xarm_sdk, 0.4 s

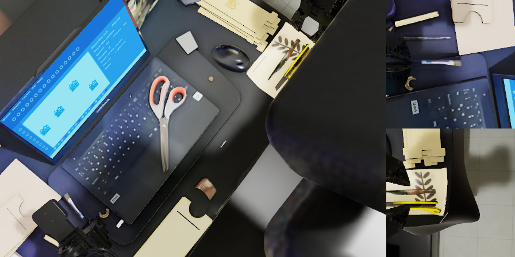R 194 -367 111, 0 1 -100, -100 -4 0, 32. L 299 321 59, 33 -3 -94, -16 -99 -2, 9. Camera 138 134 1007, 13 -16 -98, -77 -64 0
right.set_servo_cartesian([194.5, -367.5, 111.3, -180.0, 0.3, -87.9])
right.set_gripper_position(284)
left.set_servo_cartesian([299.4, 321.0, 59.0, -178.8, -19.4, -9.6])
left.set_gripper_position(84)

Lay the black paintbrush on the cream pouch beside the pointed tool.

right.set_servo_cartesian([194.6, -367.6, 111.4, -180.0, 0.3, -87.9])
right.set_gripper_position(286)
left.set_servo_cartesian([259.8, 213.9, 77.6, -177.5, -18.9, -33.3])
left.set_gripper_position(0)
